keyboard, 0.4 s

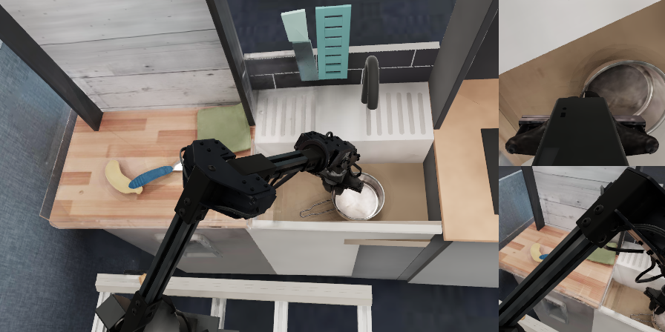R 31 762 292, -2 100 -2, 89 1 -46, 6. Camera 802, -16 90 41, 98 18 0

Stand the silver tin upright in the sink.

> d1 f3 z22
